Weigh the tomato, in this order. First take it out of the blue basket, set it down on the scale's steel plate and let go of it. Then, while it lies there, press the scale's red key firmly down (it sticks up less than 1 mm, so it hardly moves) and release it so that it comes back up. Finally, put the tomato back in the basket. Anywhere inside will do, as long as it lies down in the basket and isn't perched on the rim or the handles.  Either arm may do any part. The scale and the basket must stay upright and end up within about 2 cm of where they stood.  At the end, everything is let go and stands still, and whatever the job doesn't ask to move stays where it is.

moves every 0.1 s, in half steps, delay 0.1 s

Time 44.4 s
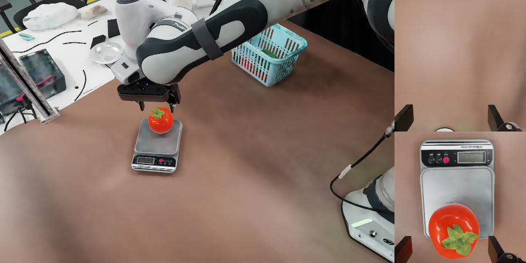C554 R468650378502600500401502511089e575541340 L339570222508600495561499580089e416518143

R496508504
R496506502
R496502498
R496500494
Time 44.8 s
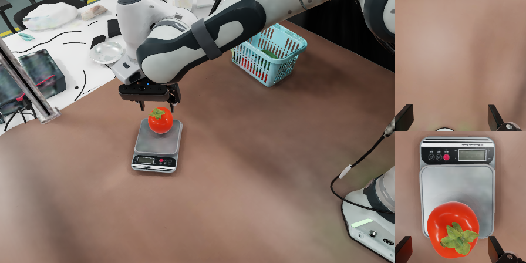C554 R468651379502600500400502509089e574541341 L339570222508600495561499580089e416518143

R498498492
R498496492
R498496492
R498496492
R498498492
R498498492
R500498492
R500498494
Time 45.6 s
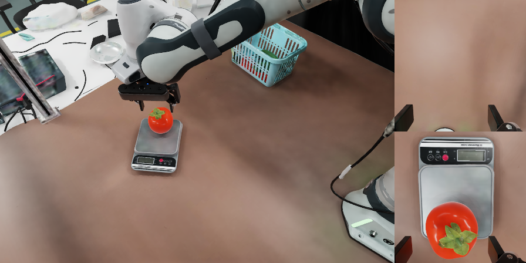C554 R468651379501600499400501509089e574542342 L339570222508600495561499580089e416518143

R500498494
R500498496
R500520506500496500500
R499542518500494500500
R499560518500492500500
R499568516500492500500
R499556512502494500500
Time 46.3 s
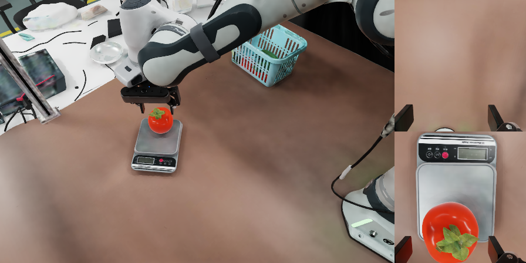C554 R468656380501600498400501506089e573544343 L339570222508600495561499580089e416518143

R500546510
R500534508
R502524508
R502520508506498498500
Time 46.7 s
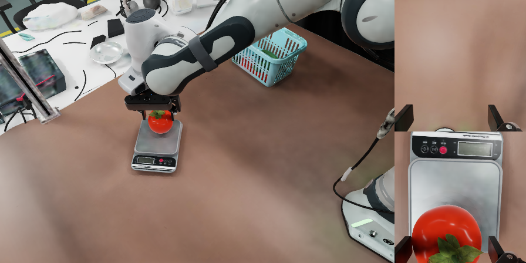C554 R467664380500600496400500505089e571547346 L339570222508600495561499580089e416518143

R504520508506498498500
R504518508506498498500
R504518508506498498500
R504518508506500498500
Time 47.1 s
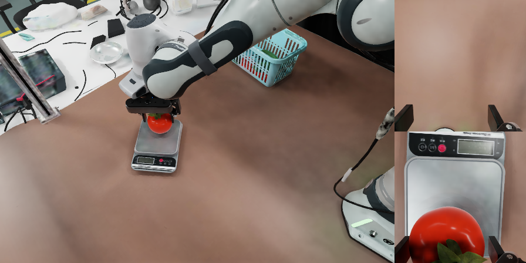C554 R467667380500600496400500504089e571549346 L339570222508600495561499580089e416518143

R506516508506500498500
R506514508506500498500
R506508508506500496460
R506504506506500496460
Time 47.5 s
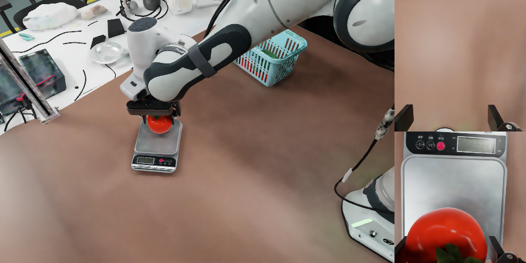C554 R467669381500600496400500504087e570550347 L339570222508600495561499580089e416518143

R504502506506500496460
R506502506506500496460
R506502506506500496460
R506504506506500496460
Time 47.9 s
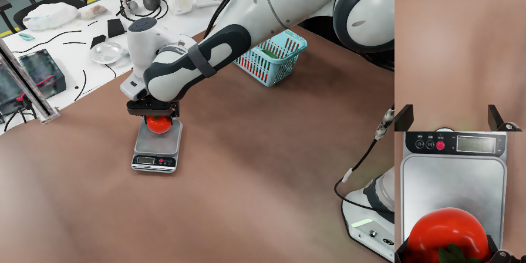C554 R467669381499600496400500504080e570550347 L339570222508600495561499580089e416518143

R506502506506500496490
R506502506506500496490
R506504506506500496490
R506504506506500496490
R506502506506500496490
R506502506506500496490
R506504506506500496490
R506504506506500496490
R506502506506500496490
R506502506506500496490
R506502506506500496490
R506502506506500496490
R506504506506500496490
R506504506506500496490
R506502506
R506502506
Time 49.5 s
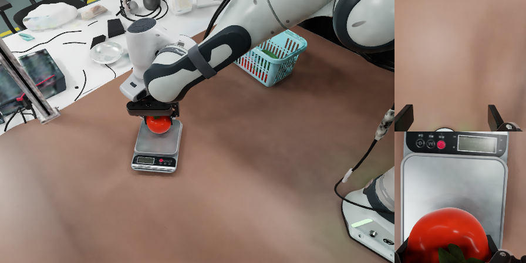C554 R467669381500600497400500503080e570550347 L339570222508600495561499580089e416518143

R506502506
R506502506
R506478506
R508454504
R510428504
R514406503502504496490
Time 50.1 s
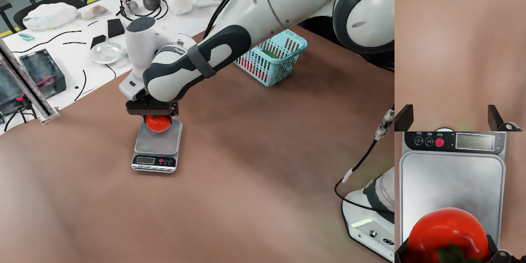C554 R466667382499600498400500503080e570549346 L339570222508600495561499580089e416518143

R522392503500508496490
R528390503498510498490
R540396506496514498490
R549404512494518498490
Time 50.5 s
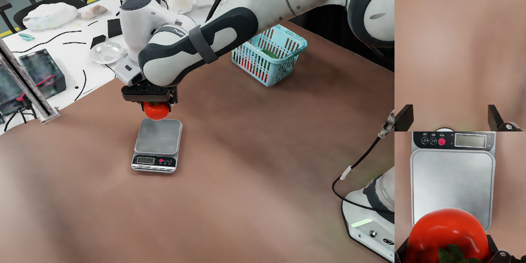C554 R467654385500600501400500505080e573545344 L339570222508600495561499580089e416518143

R559418521494520498490
R567428525494520498490
R575442530494522498490
R581452532494522498490
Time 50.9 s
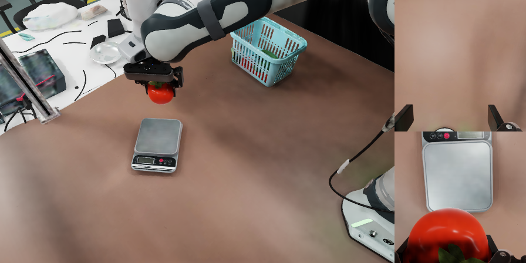C554 R471644391500600501401500512080e577540343 L339570222508600495561499580089e416518143

R587464532494522498490
R591472532494522498490
R591476532494522498490
R591476532496520498490
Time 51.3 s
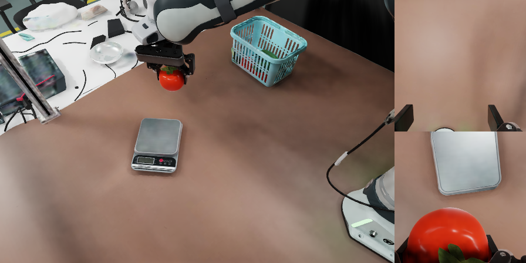C554 R481638401500600501403500523080e583537344 L339570222508600495561499580089e416518143

R591476532496520498490
R589476530496520500490
R587476530494520500490
R585476530494520500490
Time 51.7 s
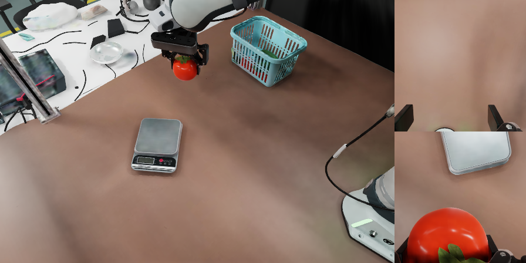C554 R490636410501600501405500531080e587534344 L339570222508600495561499580089e416518143

R585478530496520500490
R583478530496520500490
R583478528494520500490
R581478528494520502490
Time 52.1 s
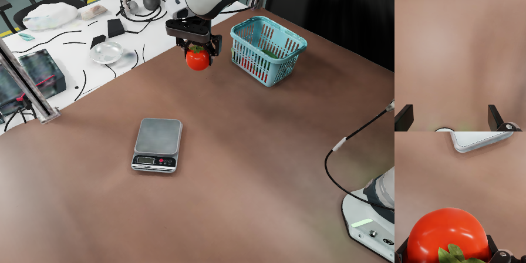C554 R502634420501600501409500541080e591533345 L339570222508600495561499580089e416518143

R581476530494520502490
R581478530494520502490
R579478528494518500490
R577478528494518500490
